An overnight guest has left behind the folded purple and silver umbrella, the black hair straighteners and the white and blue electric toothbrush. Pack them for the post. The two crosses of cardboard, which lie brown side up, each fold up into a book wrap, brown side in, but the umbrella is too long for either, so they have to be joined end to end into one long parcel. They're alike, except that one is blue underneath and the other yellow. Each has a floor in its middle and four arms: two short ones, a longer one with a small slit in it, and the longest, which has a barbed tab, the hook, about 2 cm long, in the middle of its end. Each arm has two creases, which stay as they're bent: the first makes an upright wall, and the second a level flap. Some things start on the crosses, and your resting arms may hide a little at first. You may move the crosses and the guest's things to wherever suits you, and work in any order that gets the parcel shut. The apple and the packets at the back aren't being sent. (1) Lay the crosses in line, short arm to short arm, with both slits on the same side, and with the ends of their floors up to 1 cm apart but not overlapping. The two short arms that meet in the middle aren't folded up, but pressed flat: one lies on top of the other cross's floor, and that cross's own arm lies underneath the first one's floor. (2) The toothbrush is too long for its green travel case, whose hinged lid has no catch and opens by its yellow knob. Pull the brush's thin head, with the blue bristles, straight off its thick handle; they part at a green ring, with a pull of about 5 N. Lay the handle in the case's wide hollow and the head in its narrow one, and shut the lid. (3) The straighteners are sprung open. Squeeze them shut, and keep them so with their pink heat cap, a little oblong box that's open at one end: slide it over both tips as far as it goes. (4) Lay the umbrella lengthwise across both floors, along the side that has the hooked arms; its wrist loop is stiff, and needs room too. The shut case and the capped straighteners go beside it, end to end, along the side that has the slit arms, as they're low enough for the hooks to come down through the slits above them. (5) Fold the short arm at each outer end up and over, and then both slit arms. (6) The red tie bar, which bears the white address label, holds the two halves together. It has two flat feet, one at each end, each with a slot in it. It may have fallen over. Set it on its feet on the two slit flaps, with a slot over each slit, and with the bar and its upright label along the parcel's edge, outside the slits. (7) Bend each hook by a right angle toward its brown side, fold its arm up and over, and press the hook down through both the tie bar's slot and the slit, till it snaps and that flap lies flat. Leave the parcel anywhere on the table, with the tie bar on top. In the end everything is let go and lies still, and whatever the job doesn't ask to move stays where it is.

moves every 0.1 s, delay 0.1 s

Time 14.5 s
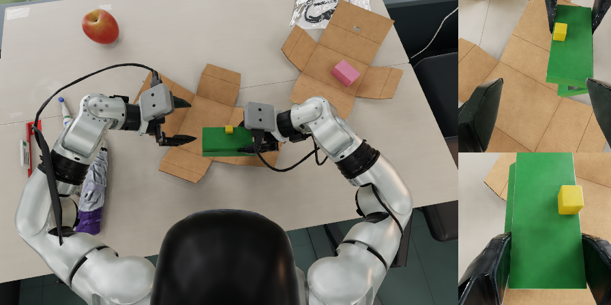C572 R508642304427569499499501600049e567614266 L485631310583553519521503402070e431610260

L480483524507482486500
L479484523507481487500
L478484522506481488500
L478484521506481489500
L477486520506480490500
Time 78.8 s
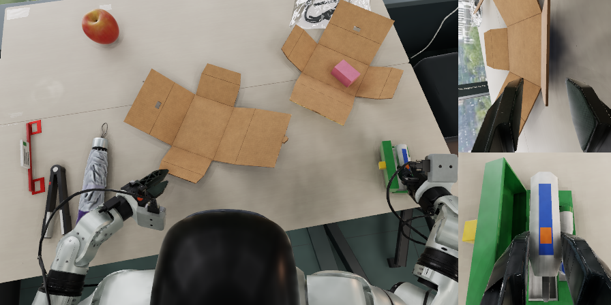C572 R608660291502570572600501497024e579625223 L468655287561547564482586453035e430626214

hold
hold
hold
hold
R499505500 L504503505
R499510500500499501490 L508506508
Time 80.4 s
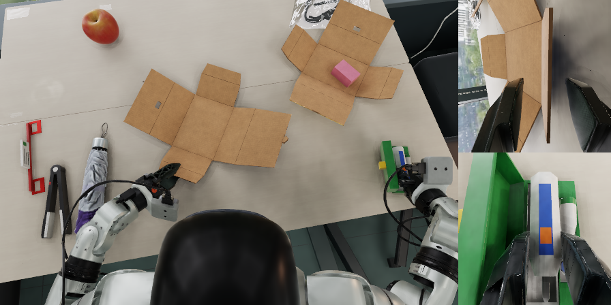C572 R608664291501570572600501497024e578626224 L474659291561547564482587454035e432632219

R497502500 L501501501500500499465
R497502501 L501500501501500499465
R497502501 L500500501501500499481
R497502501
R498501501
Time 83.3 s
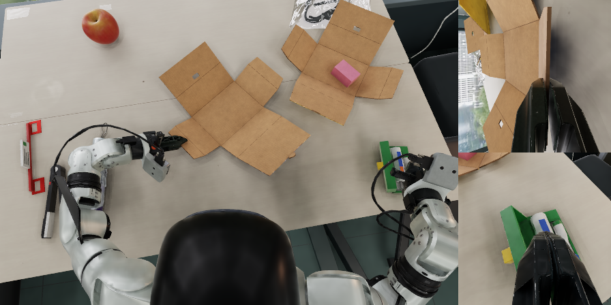C572 R601645289531559575592500461000e571636224 L478660310583546531465587465002e437628257

R470513492499517499500
R472516496500511500500
R479515499500508499500e480511490
R487508502500504498500e494502487
R492508504
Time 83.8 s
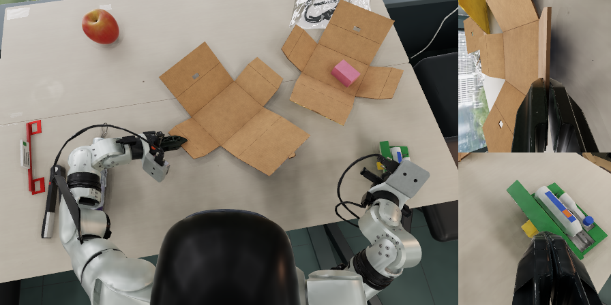C572 R592651285550558564580497439000e559645227 L478660310583546531465587465002e437628257

R493510506502497501500
R497512503
R498510503
R498509504
R498509503
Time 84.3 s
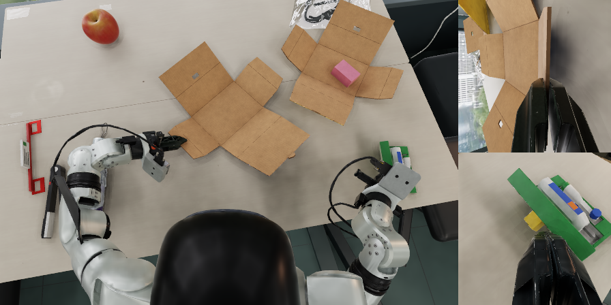C572 R591655286550558565580498440000e559644221 L477660310583546531465587465002e437628257

R498510502e503497492
R498509502e503497493
R497506503
R497503503
R497502501
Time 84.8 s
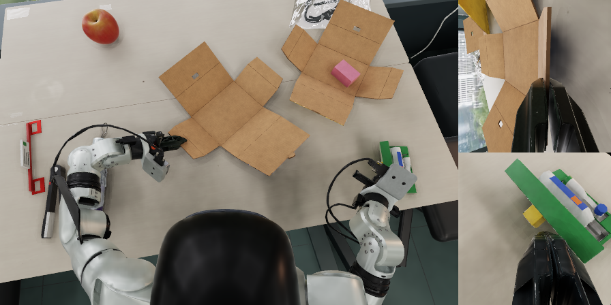C572 R592658286550558565580498440000e559643218 L477660310583546531465587465002e437628257

R497501501
R497501501
R497501501
R497501501
R498501501
hold
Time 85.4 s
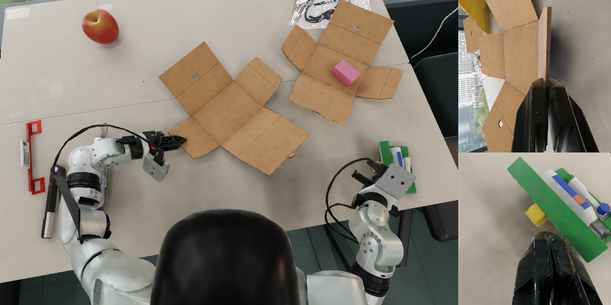C572 R591658286549558565580498441000e559643218 L477660310583546531465587465002e437628257

hold
hold
R506498499500501501500 L500500500500501500529
R511497499500502502500 L500500500500501500529
R515495499 L489494493502498501519
R514494499 L478489487503495503500
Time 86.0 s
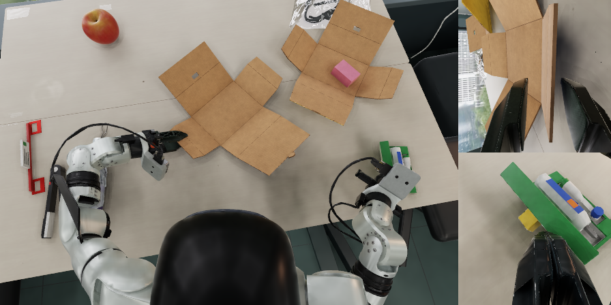C572 R593657286550558564580499439000e560643219 L477660310583546532465587465029e436628256

R516494499 L485485489507489502500
R516496499 L499484495511486501500
R516498499 L507487497512483502500
R516500499 L505485501513481504500
R517502498 L505487502513481506500
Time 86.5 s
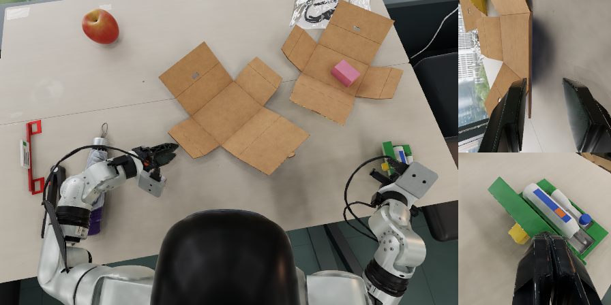C572 R600655286549558565580499440000e564640220 L472659304573547550468588465030e430630239

R518504498 L504490501512481507500
R519505497 L503493501511480508500
R519505497 L503495499510480509500
R517507497 L503496498510480509500
R515509496 L504498496508481509500
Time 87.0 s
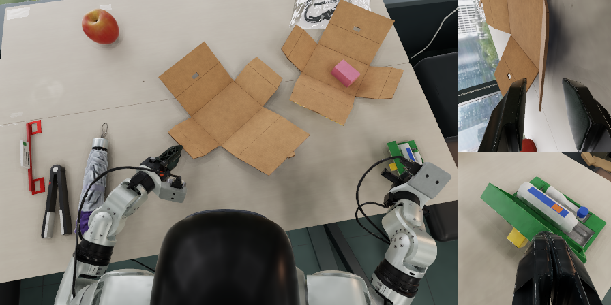C572 R606656287548557566580501440000e567638219 L475657303551543575471590468030e436638226

R510509496 L503498497506488507500
R509509495 L503498497505490507500
R508507497 L504501496504490506500
R509507497 L506501494504489505500
R507505497 L504500495503492505500
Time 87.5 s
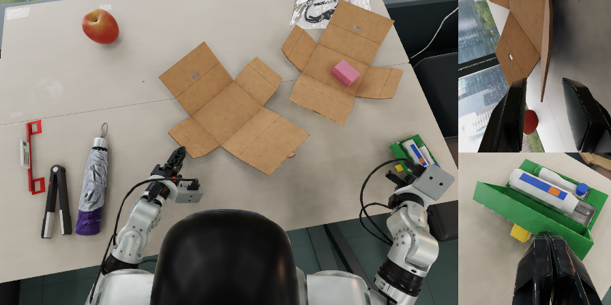C572 R609659286549558565580501440000e568637218 L476656302530540586470590468030e444644220

R504506496 L503499496502497503500
R502506496 L503499497
R502505497 L503500497
R502503497 L503500497
R502501498 L503500497
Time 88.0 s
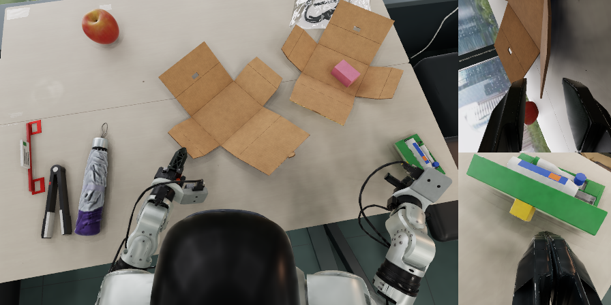C572 R610662285549559565580500440000e567637218 L476657302525540588469590468030e448645219

R502500498 L503499498
R502500499 L502499499
R502500499
R502499499
R502499499
R502500499
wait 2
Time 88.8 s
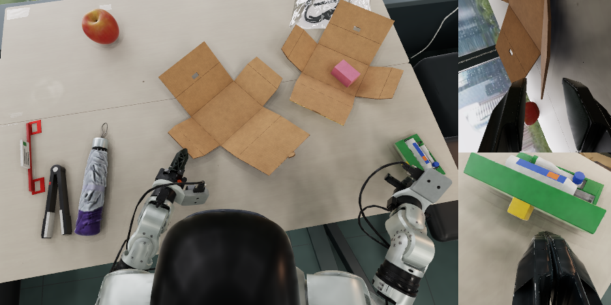C572 R610662285549559564579500439000e567638217 L477656301525539588469590469030e448645219

hold
hold
R495494495501503498500 L502504508499500501500
R489489491502506497500 L504508515499500502500
R488490498504511495528 L505513520498500504500
R491494507506513493528 L505516520496500504500
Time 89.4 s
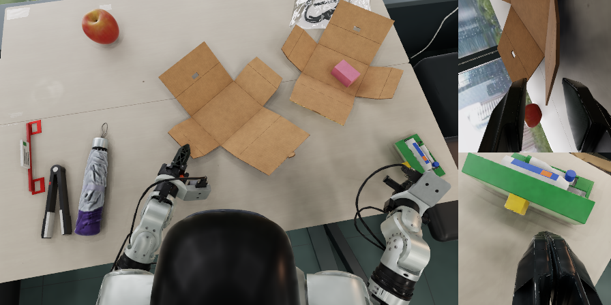C572 R609660282555557562575499434005e564639217 L478657305525539589468590470030e449646222

R494498512507515492518 L502512512497500503500
R496498511507516491500 L500508505
R495499512506517491500 L499504501499500501470
R495500512506517491500 L499502501499500501470
R495500512506516491500 L499501501500500500485
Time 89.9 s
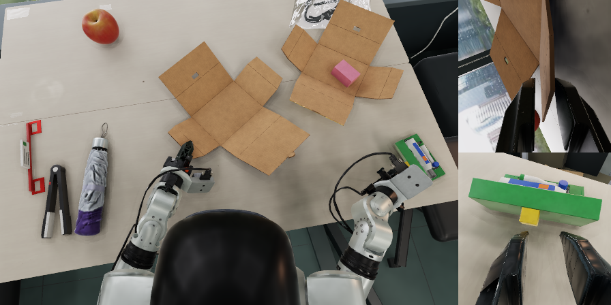C572 R607660287574544551556500417027e555646224 L479660308524542587465588467009e450648226

R495500511506515491500
R495500509504510493500
R495499506501504496500
R495498505
R497499507
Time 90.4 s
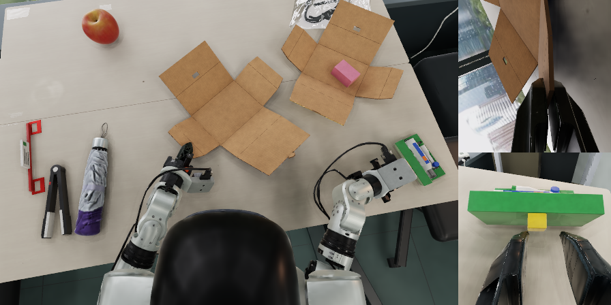C572 R606660289586534538540500409027e550648231 L479660308524542587465588467002e450648226

R500500508
R502501509
R503500509
R503501509
R501500507
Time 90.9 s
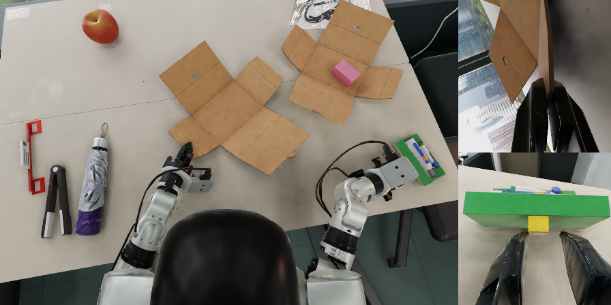C572 R608661290586534537540499408027e551648232 L479660309524542588465588468002e450648227

R499498506
R497497506
R496497506
R496497506
R496497506
R496498505
R497499503
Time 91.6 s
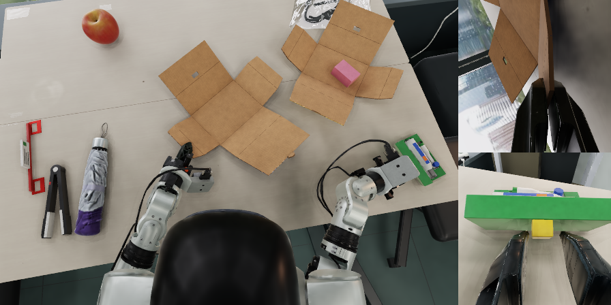C572 R609662291586534538541499409027e551648233 L479660309524542588465588468002e450648227

R499499502
R499499501
R500499501
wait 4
R503498501 L488495494500505500499
R506496502501501500500 L475490488500511500499
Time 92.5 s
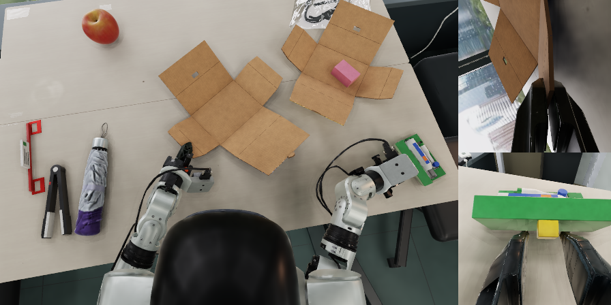C572 R608661292586533539542500409027e551648233 L478660308524542587464588468002e449647226

R505498501 L480489490500510499499
R504498500500501502500 L482490490501513497499
R505495501499500503500 L477493489502516497499
R504494501 L477496490501514498499
R505493502500500503500 L480495492501514496499
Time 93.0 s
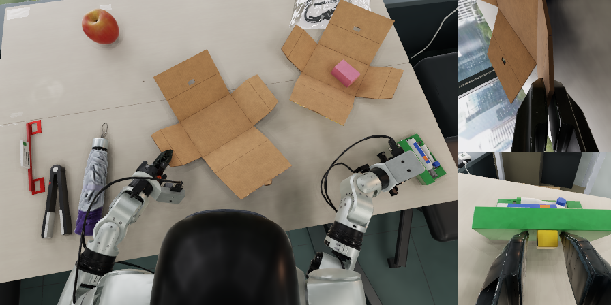C572 R610659293586534539541500409027e553647235 L467659303540544580456586475002e435636223

R505493502499500503500 L481495492501516496499
R505494502 L483497493500512498499
R505495502499501503500 L485496494500513497499
R506495502500501503500 L487496494501515498499
R506496501 L488497495500512499499
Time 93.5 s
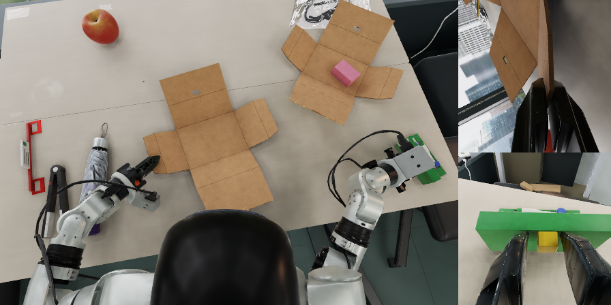C572 R613655294585536538541500409027e555646237 L461658299558543569453587485002e428627225

R506498501499500503500 L493499496500512499499
R507498502499500503500 L497499497500513499499
R507499502499500503500 L497500498500513499499
R504501501499500503500 L497505497499509499499
R502503500 L497508497499506500499
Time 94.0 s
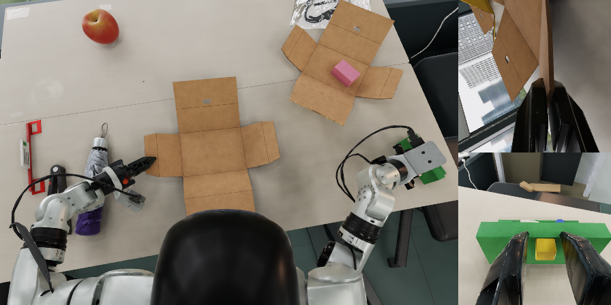C572 R615653295584538538541500409027e558645239 L460658298572541556452588496002e425623231

R500503500 L497509498499505500499
R500503500 L497507499499504500499
R500503500 L497504500
R500503500 L497501500
R500503500 L497499501
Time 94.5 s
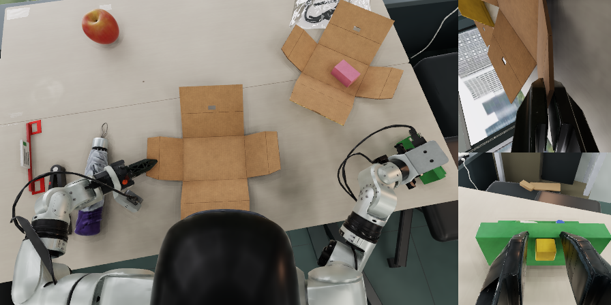C572 R616653295584539538541501409027e558644240 L460661297576542550452588499002e426623235

R500503499 L497499501
R499503499 L497499501
R499503499 L498499502
R499502499 L498499502
R499502499 L498499502
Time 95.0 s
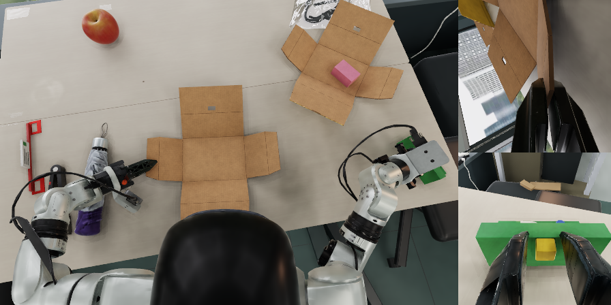C572 R616653295584539538541501409027e558644240 L460661297576542550452588498002e426623235

R499502500 L499499501
R500502500
hold
R501496501
R501496501
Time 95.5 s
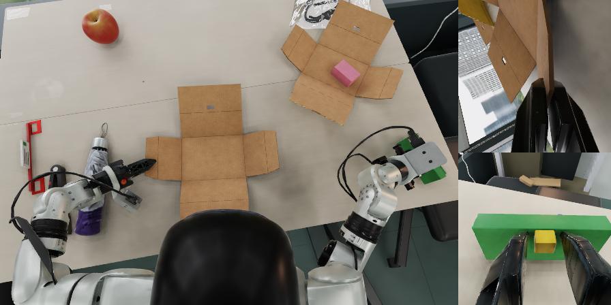C572 R615654294583541537541500409027e558644239 L459661297575542550452588498002e426623235

R500496501
R500497501
R500498501
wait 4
R506498503499500502500 L499500497
R511497506498499504500 L499500495
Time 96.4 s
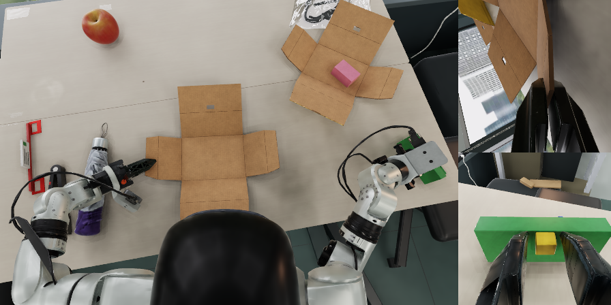C572 R616653295584540538541501409027e559644240 L459661297575542551452588498002e426623235

R515502506497500507500 L499499496
R516507505496500508500 L499499499
R515510504495500509500
R515511504495500509500
R514513504496500509500
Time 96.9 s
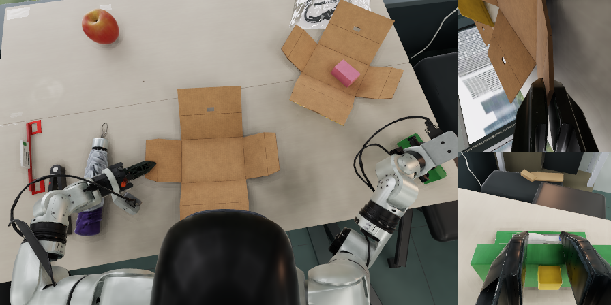C572 R622653298580548537541501409027e564639245 L459661296575542550452588498002e426623234

R512515503496500509500
R508514501496500507500
R504515499496500507500
R502517498496500507500
R502519498495500507500
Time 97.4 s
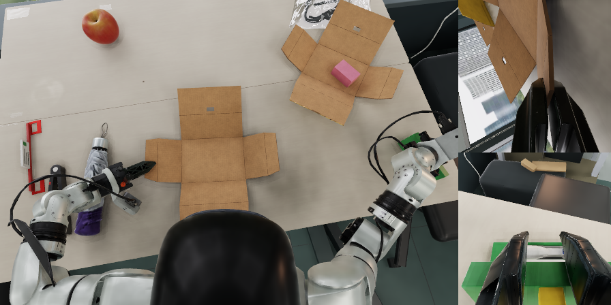C572 R627654300576554536541502409027e567634249 L459661296576542550452588499002e425623234

R501520498495500507500
R498520497495500506500
R495521496495499505500
R492522495495499504500
R492522495494498504500
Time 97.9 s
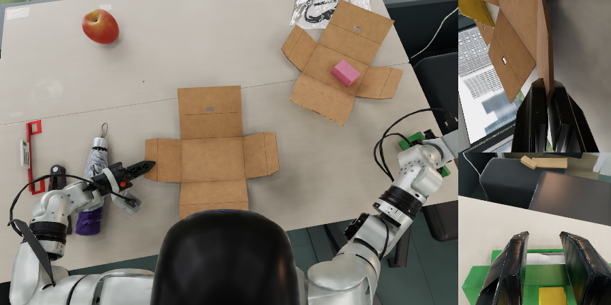C572 R629655301575556535540505408027e569632251 L459661296576542551452588499002e425623234

R492521494494499505500
R491522494494499505500
R492522494494499505500
R492521495494498505500
R491522494494498505500
R492522494494499505500
R492521494494499505500
R492522494494499506500
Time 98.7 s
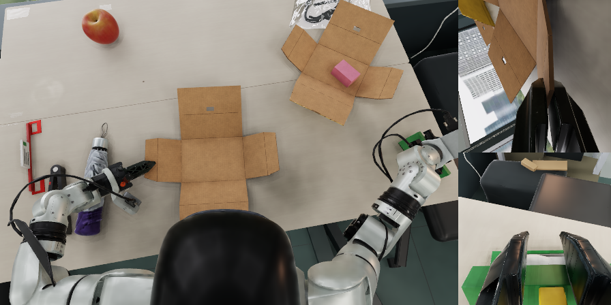C572 R629655301576555536540505409027e568633251 L459661296576542551452588499002e425623234

R491522495494499506500
R491522495494499506500
R492521495494499505500
R491521495494498505500
R500500500500500500500
hold
R499503499
R499503499
R499504499
R499504499
R499504499
R499503499
R499503499
R493496497498499501500 L500500500500500500533
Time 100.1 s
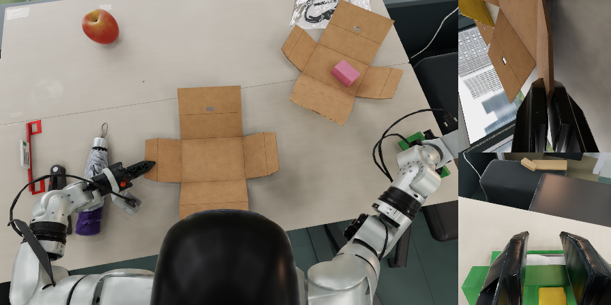C572 R629655301575555536540505408027e568633251 L459661296575542551452588499002e425623233

R488488494498499502500 L500500500500500500533
R481483491497498502500 L496498500503494500522
R477481489498498501500 L492495501507488500500
R476487490 L491489503510484499500
R479494491 L493485507512485498500
